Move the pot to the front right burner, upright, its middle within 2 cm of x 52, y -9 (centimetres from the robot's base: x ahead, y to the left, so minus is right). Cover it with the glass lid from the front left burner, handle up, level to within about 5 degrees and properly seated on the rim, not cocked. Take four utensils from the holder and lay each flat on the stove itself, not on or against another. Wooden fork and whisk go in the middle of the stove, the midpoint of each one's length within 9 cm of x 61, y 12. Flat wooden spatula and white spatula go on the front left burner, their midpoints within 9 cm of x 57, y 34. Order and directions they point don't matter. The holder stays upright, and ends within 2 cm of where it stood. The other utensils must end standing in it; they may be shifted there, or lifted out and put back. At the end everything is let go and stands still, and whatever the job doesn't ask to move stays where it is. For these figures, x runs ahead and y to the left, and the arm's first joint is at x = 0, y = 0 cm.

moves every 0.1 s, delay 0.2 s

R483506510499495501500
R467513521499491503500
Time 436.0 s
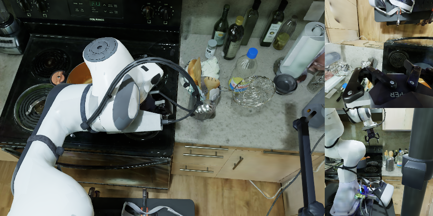C564 R495690332525597502403525504088e455612214

R448520532498486505491
R438525540497483506491
R434527544497481506488
R433526546497480507495
R433524549497480507490
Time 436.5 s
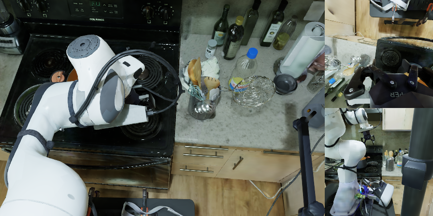C564 R480696339522598503403522491079e457610219

R434523550496480507495
R434523551496480507491
R433523552496480507495
R432524552496480507491
R432524553496480508495
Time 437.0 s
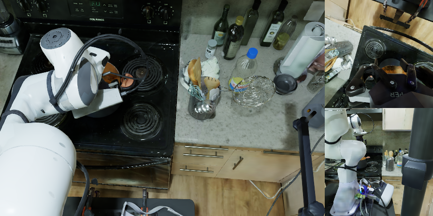C564 R455706353514599504407515467067e457607236

R431525553496480508491
R431525554496480507495
R436527551497481507492
R439530549497483506495
R451536541497487505495
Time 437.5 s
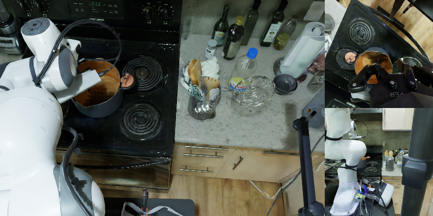C564 R429716368506600502417506445054e453608257

R461541535498490504500
R473542527499494503500
R481540522500497503500
R488530517500498502500
R491521514
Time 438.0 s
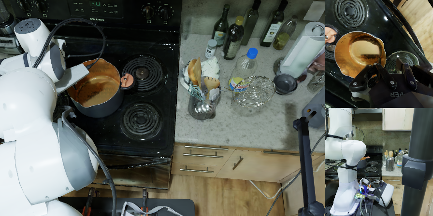C564 R414730378502600500425501434050e448614275

R493510511
R495502509
R496498508
R497496508
R497496507
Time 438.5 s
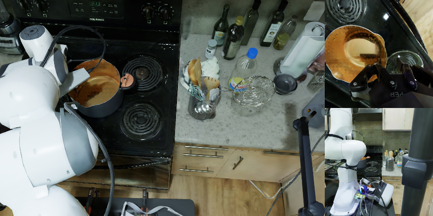C564 R412738380501600499425500434050e447617281

R497496507
R497497506
R497497506
R497497506
R497497506
R497497506
R497498505
R498499504
R499500502
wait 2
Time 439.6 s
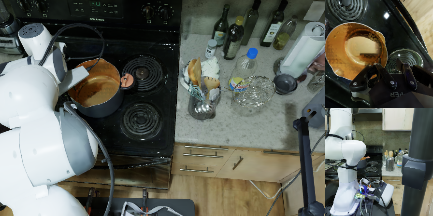C564 R411737382501600500426500433050e446618281

hold
R500511502
R499521502
R498532503
R498539503
R499537502
R500532502
R502522501
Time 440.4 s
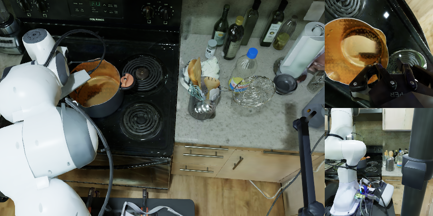C564 R410745382500600499426499433050e445620285

R502514501
R503507501501500499460
R503502501501500499460
R504500501501500499460
R504499501501500499462
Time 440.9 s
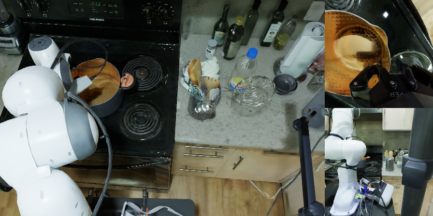C564 R409753382499600499426498433043e445623290

R504499501501500499471
R504499501501500499480
R504499500501500499489
R503499500501500499495
R503499500501500499495
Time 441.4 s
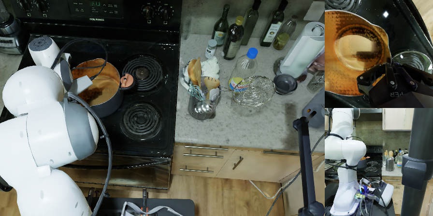C564 R410753383499600499426499433006e445623290

R503499500501500499495
R503499500
R503499500
R503499500
R503499500
R503492500
R503485500
R503475499
R504466499
R508458498
R513452497
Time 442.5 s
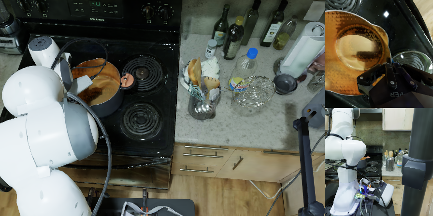C564 R410753383499600500426499433006e445623289

R511457496
R508464497
R505472497
R502477496
R501479496
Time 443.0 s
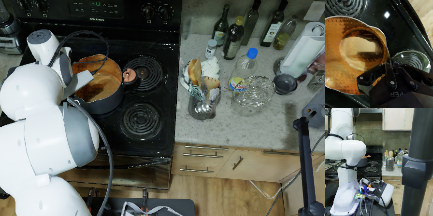C564 R413745384500600500425500434006e446620286

R501479496
R501479496
R501479496
R501479496
R501479497
R501479497
R500480497
R500483497
R500485497
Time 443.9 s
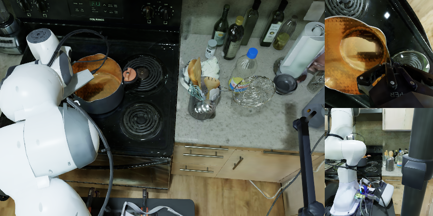C564 R413744383501600500425500433006e446620285

R500486497
R500486497
R500486497
R500487498
R499490498
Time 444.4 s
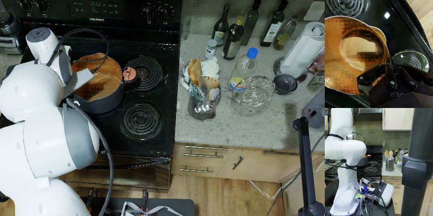C564 R414743383501600500426500433006e446619284

R498494498
R498499498
R498501498
R498502499
R498501499
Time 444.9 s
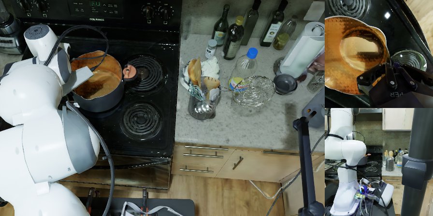C564 R414740383501600500426501433006e447618283

R498501500
R497500500
R497500500
R497500500
R498500500
R498500500
R498500500
R498500500
R507501501500509500494
R517501501500517500494
R528502502500526499494
R536502502500532499494
R540502502500536498494
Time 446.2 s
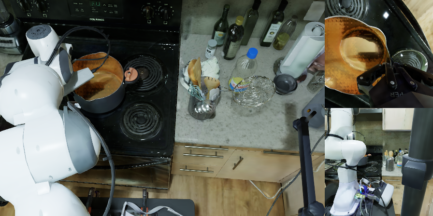C564 R416740383500600500421500439006e447618283

R540502502500538498494
R539502502500538498494
R537503501500538498494
R537503501500538498494
R537503500500538498494
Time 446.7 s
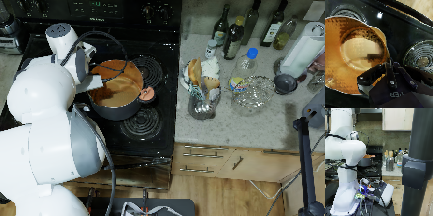C564 R430741385501600499403501476006e450618282

R537503500500538498494
R538504500500538498494
R538504500500538498494
R538505500500538498494
R533509500500534498494
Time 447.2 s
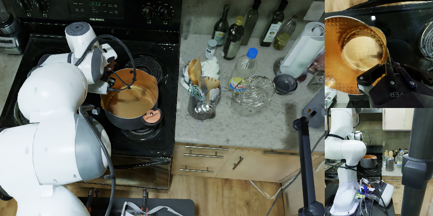C564 R444741386502600498402502521006e452618283

R528513500499529498494
R517522500499520498494
R509530501499513498494
R503532502500508498494
R501532503500505499494
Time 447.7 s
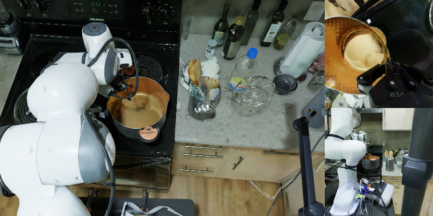C564 R456742386502600498415503553006e454618283

R501525503499504499494
R501517503499503499494
R501512503499503499494
R501509504
R501508504
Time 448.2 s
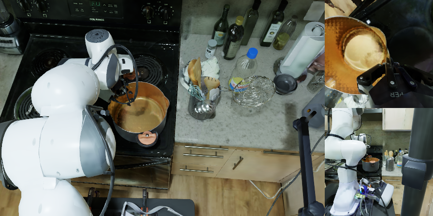C564 R456749385502600497417503555006e454620286

R501508504
R501508504
R501508504
R501508504
R501508504
R501507504
R501506504
R501505502
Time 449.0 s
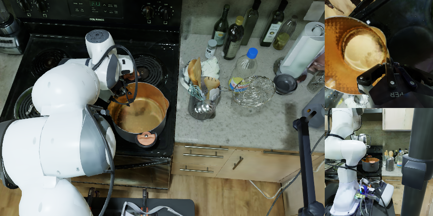C564 R456749385502600497418503557006e453620287

R501504501
R500503500
R500503499
R500503499
R500503499
R500503499
R500503499
R500503499
R500503499
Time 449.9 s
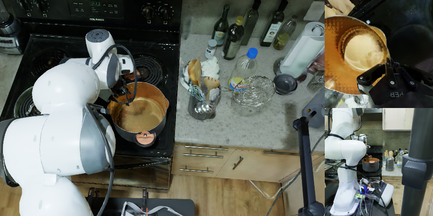C564 R456750386503600497419504558006e453621288

R501502499
R501502499
R501501499
R501501499
R502501499
R502501499
R502501499
R502501499
R502501499
R502501499500499499534
R502501499500499499534
R502501499500499499533
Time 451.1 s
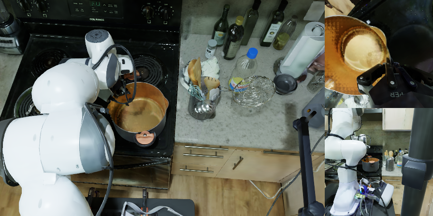C564 R456750386503600497418504558006e453621288

R501502498500499500524
R500502497500499500516
R500502497500500500507
R500502497
R500502497
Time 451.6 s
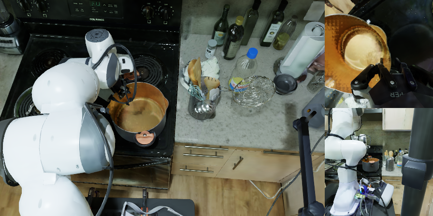C564 R456750387503600497418504558040e453621288

R500502497
R499502497
R499502497
R499502497
R499502497
R499487497
R499472497
R499455497
R498442496
R480448495499502500500
R463461494499504500500
R440481493499506500500
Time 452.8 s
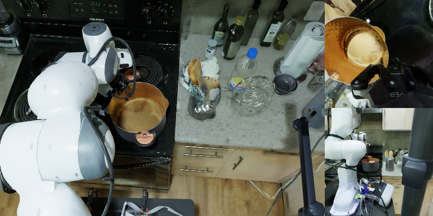C564 R456740388503600499418503557040e453618284

R425496493498507501500
R419505493498507501500
R418507495498508501500
R420509498499508501500
R421509501499509501500
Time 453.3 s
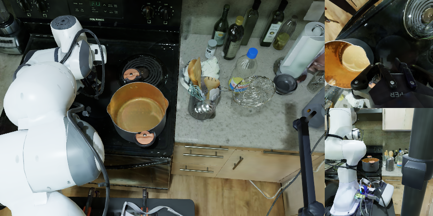C564 R432734385502600500422502562040e449616280

R420510503500509501500
R419510505500509501500
R420512506500509501505
R421513507500508501505
R430520508500507500500
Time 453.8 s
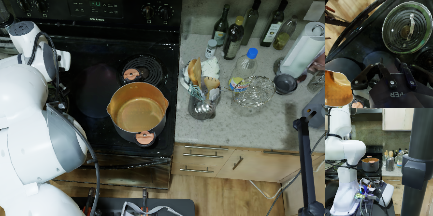C564 R402737383501600500428501569040e441619282

R439526508500506500500
R453531509499504500500
R463533510
R474528511
R480521511
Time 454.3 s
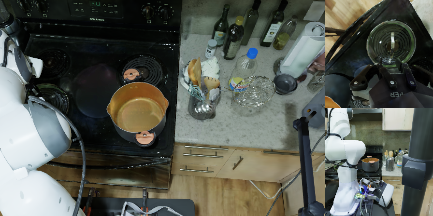C564 R378744381500600500432500573045e431626288

R487512509
R490505507
R493501506
R494500505
R495500504
